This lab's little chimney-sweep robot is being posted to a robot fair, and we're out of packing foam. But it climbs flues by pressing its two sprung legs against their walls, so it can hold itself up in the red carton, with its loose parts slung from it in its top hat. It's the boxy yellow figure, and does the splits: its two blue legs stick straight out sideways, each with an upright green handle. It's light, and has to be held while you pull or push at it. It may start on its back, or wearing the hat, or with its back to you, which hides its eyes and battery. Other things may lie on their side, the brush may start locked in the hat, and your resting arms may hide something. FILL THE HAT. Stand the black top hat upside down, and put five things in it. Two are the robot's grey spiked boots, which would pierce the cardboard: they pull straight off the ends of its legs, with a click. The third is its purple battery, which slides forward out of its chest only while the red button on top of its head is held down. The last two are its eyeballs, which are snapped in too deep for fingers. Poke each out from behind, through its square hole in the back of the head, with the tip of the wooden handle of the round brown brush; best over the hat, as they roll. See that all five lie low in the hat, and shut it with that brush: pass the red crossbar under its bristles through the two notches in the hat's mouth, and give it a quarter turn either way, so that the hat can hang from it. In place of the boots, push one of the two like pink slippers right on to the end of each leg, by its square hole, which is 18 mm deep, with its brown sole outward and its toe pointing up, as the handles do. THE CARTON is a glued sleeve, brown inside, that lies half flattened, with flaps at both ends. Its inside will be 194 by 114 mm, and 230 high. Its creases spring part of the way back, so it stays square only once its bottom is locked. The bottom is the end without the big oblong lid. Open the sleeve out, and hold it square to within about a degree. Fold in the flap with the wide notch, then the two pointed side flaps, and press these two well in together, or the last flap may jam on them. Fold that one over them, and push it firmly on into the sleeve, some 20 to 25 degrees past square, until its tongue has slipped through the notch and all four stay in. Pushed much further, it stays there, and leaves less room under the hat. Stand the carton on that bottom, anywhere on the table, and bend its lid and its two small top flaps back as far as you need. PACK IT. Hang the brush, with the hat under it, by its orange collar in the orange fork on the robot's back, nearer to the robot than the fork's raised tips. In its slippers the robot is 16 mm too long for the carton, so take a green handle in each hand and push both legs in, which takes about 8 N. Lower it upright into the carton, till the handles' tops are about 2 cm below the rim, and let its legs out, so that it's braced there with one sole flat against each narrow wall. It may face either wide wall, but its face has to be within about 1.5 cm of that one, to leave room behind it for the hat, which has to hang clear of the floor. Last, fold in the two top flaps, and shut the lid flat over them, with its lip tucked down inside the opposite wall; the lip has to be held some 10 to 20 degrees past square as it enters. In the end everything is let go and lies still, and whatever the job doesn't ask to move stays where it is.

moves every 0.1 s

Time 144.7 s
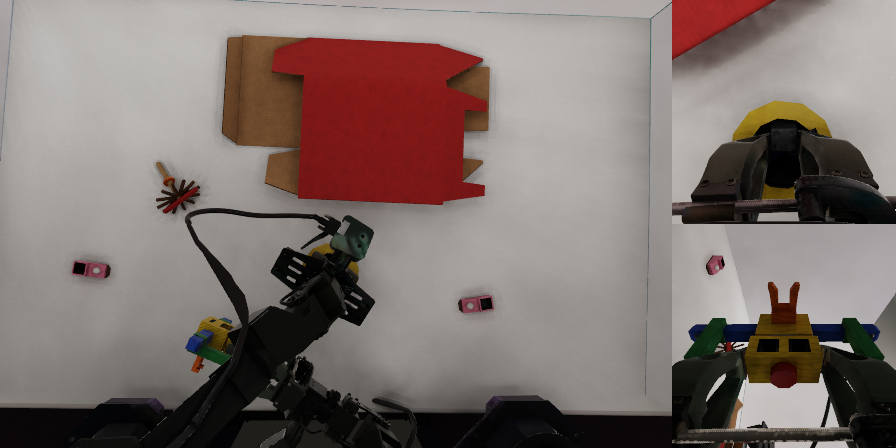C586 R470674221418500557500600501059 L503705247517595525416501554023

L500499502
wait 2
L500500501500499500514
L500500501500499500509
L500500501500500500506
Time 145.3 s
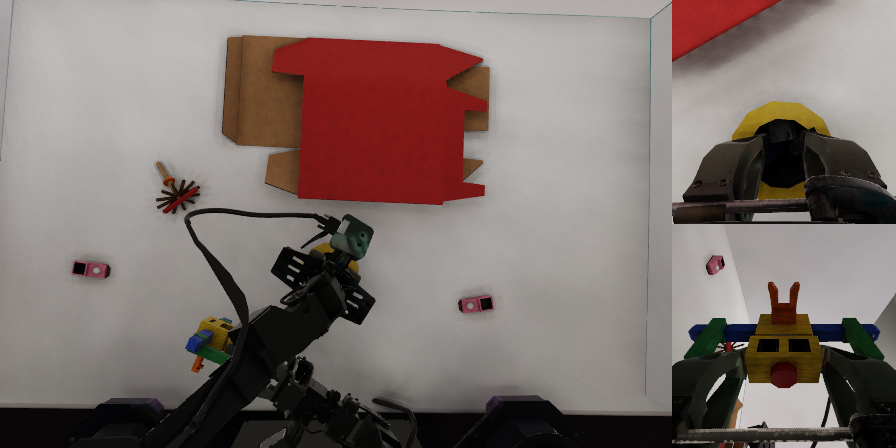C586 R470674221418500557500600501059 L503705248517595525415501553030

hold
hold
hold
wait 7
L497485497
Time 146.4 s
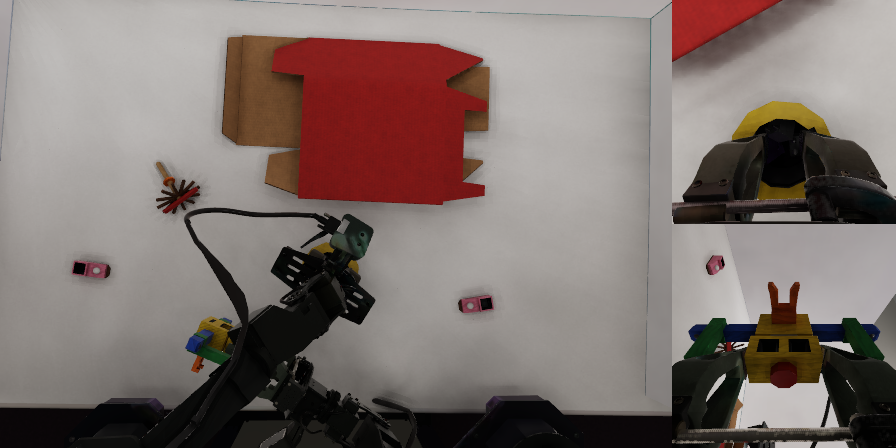C586 R470674221418500557500600501059 L503705247516596525415501553030

L495472493
L496469494
L491467498
L486465502
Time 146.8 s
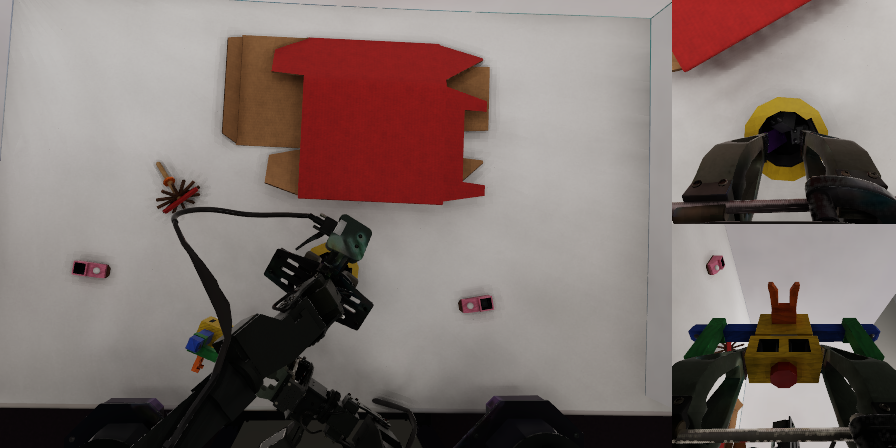C586 R470674221418500557500600501059 L501696247516596524416501554030

L487471504
R503494500497498497490 L484476513
R505489501495496493490 L480479520
R507483502494494491490 L477476528
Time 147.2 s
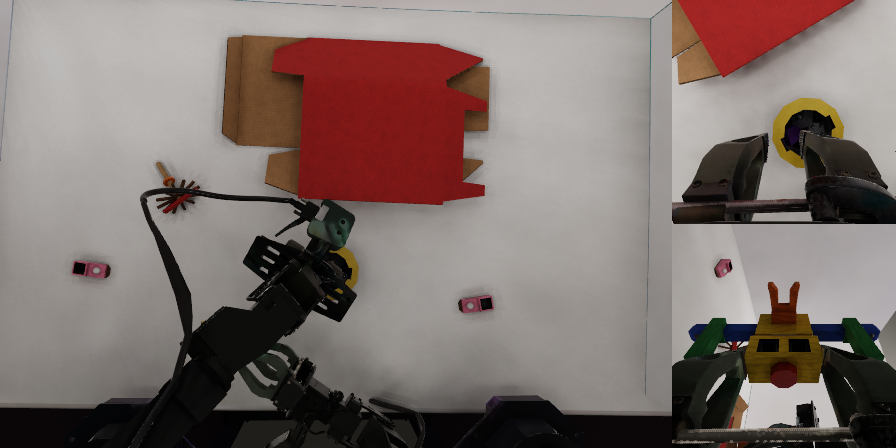C586 R471672221416507554506600496059 L494689252515596523416500554030

R506486502496496494490 L485480521
R508489501497496493490 L487480521
R511490501497495490490 L485478523
R513488502497494488490 L479475529
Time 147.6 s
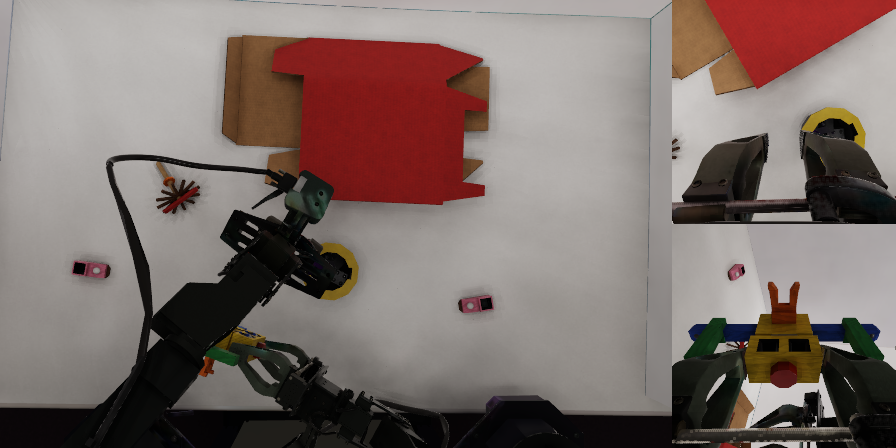C586 R474669221415519549516598491059 L488684260515596523416501554030

R510491503498497492490 L485480521
R512494502499497491490 L483484518499501498500
R516494500500495488490 L479484519497504498500
R519493503500496487490 L474484523497503498500
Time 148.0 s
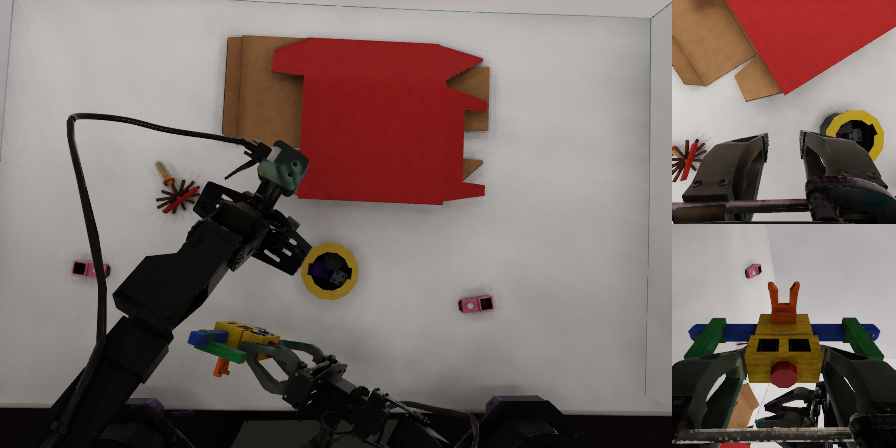C586 R479666222416531544529595490059 L480680267517597520418502557030

R521494505501497486490 L468489522495503497500
R521496503501497485490 L467494518493505497500
R522498502501497485490 L468497516491505497500
R522498502501497485490 L466500514490507498500
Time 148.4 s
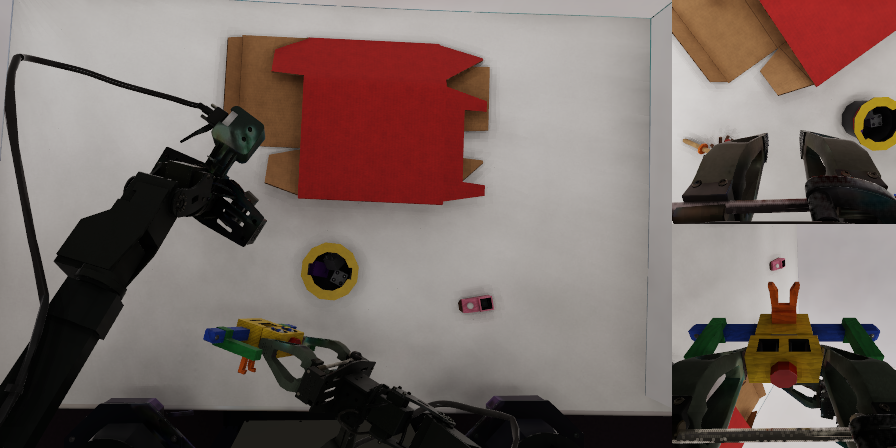C586 R487664223421545541545589491059 L468679273520598510422510562030

R522499503502497485490 L465503512489508497500
R522499504502498485490 L465503511489508497500
R521499504502499485490 L464503511489508497500
R520497504503499486490 L464503510489509497500
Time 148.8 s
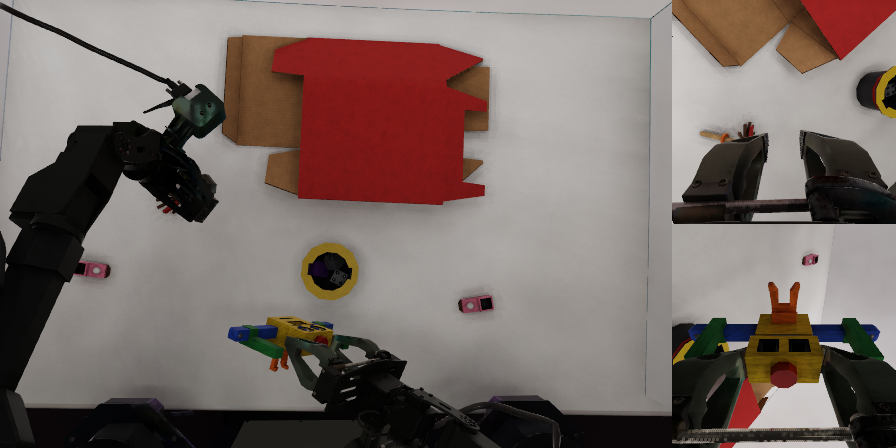C586 R496664224429558540562579494059 L454681276522597494430521569030

R519496505503499487490 L466502511489509497500
R518496506503499486490 L465502511489509497500
R519497507503499485490 L464503511489509497500
R517496506503499487490 L466502509490508498500
